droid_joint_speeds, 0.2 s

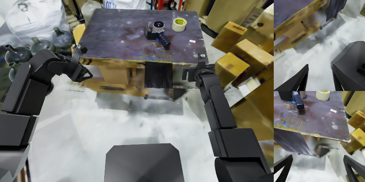R joints -6 9 0 -86 -1 0 34, 609 -279 100, 84 -9 -53, -2 -99 15, 99. L joints 18 -32 -11 89 43 -35 -75, 559 249 163, 34 -36 -87, -71 -71 1, 45. Torso joints 20. Base. Camera 212 24 613, 48 0 -88, -4 -100 -2

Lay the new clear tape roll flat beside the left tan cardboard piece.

[0.01, 0.00, 0.00, 0.00, 0.00, 0.00, 0.00, 0.01, 0.00, -0.01, 0.00, 0.00, 0.00, 0.00, 0.00, 0.54, 0.000, 0.020, -0.002, -0.02]
